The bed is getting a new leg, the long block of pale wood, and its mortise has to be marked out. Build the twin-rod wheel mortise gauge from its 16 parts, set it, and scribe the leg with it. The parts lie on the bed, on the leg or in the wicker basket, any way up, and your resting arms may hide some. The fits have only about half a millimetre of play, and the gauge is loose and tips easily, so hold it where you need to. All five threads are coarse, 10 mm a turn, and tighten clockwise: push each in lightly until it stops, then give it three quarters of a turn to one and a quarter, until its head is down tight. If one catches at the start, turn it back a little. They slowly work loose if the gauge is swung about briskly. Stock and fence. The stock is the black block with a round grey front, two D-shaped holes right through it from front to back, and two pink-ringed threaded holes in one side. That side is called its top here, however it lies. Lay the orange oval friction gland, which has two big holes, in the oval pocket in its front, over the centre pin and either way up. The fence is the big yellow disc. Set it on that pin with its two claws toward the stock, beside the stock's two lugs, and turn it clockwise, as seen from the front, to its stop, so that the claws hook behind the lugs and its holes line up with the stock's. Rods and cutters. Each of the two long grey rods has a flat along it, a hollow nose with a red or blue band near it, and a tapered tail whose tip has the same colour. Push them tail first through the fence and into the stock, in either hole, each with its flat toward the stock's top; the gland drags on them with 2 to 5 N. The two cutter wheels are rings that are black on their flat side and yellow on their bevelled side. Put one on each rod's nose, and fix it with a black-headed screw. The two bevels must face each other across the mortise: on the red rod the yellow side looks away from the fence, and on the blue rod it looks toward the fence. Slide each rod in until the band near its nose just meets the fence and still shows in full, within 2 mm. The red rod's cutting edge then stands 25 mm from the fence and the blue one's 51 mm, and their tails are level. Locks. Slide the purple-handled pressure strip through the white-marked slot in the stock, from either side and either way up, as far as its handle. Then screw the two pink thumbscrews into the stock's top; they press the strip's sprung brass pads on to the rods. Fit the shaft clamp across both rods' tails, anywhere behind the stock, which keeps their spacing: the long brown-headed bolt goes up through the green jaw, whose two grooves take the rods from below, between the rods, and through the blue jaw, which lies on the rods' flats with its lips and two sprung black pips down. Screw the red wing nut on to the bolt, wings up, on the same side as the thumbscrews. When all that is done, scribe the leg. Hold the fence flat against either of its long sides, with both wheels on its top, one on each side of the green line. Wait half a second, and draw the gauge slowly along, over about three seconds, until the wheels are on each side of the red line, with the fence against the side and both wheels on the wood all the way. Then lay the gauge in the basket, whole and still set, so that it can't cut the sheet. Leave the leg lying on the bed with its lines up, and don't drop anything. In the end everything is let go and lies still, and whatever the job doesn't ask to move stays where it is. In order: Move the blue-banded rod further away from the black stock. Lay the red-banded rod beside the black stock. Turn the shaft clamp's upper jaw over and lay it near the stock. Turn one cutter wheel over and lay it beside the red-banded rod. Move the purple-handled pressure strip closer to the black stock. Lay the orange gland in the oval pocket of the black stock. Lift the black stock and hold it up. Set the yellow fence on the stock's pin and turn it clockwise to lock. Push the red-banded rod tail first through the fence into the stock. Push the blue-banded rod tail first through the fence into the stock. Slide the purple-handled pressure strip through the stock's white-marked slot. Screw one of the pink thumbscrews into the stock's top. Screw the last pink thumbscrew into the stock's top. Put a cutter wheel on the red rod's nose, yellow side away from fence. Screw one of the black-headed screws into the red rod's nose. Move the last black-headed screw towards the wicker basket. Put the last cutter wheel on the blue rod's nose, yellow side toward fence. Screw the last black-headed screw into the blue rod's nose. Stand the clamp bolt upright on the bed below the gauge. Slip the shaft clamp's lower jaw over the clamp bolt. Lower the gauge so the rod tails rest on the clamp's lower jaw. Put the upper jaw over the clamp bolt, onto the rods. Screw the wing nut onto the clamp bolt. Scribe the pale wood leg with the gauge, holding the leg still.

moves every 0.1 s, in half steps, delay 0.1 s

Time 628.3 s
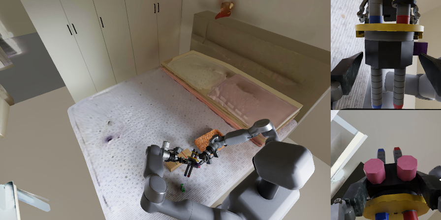C548 R550796382427496431553432449064e675743424 L542787384581559508554433450075e487699301

R503500499490504494490 L448516496496496510465e507480507
R506502499480508487490 L448544496494494520465
R508508495480508487490 L459546493495494518474
R510512492481506488490 L462548493495494516492
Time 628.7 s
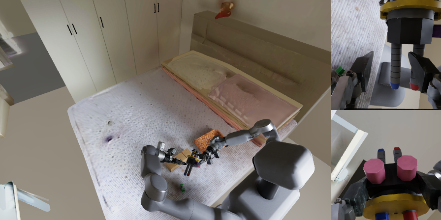C548 R550796382425493435547425453064e676743423 L532792383575565509561437453045e488696302

R509512494482508487490 L460554492494496517500e509490515
R509514494481508485490 L459560490493496519500e510490521
R509508494486504491490 L473538495496496514500
R507510493488504493490 L472538496497496512500
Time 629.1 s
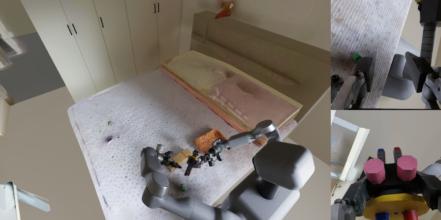C548 R551797382421492440538416461064e680744422 L524803382566575509570443457040e489695304

R507512497483508489490 L467550493497498517500
R510516492481508485490 L461562490495498518500e508500521
R510514492488504490490 L475540494495498511500e509494523
R507512493486504491490 L474540493496498514500
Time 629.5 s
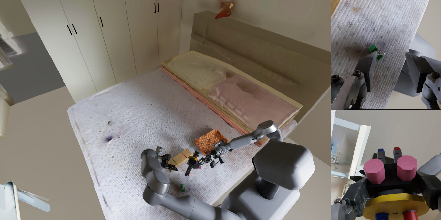C548 R552799381417492445530410469064e682744421 L517813381557582508577450460040e489696307

R507514497481506488490 L463552495498498518500
R510518492481506485490 L463560488495500518500
R507514493488504490490 L475542491495500511500
R508512491486504491490e516510489 L474538496497500512500
